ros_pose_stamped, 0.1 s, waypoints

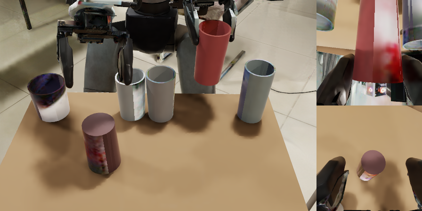R 398 -118 76, 78 3 -62, 22 -95 22, 71. L 288 75 80, 72 4 -69, -10 99 -5, 55. Camera 806 -57 374, -75 5 -66, 8 100 -1
right_pose: {position: {x: 0.3982, y: -0.1175, z: 0.0763}, orientation: {x: 0.889, y: 0.148, z: 0.430, w: 0.053}}
right_gripper: {position: 0.0711}
left_pose: {position: {x: 0.2885, y: 0.0754, z: 0.0796}, orientation: {x: -0.057, y: 0.918, z: -0.001, w: 0.393}}
left_gripper: {position: 0.0548}

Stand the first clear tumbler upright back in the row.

right_pose: {position: {x: 0.3992, y: -0.1220, z: 0.0602}, orientation: {x: 0.917, y: 0.084, z: 0.388, w: 0.022}}
right_gripper: {position: 0.0721}
left_pose: {position: {x: 0.3158, y: 0.0702, z: 0.0527}, orientation: {x: -0.056, y: 0.914, z: 0.000, w: 0.402}}
left_gripper: {position: 0.0145}
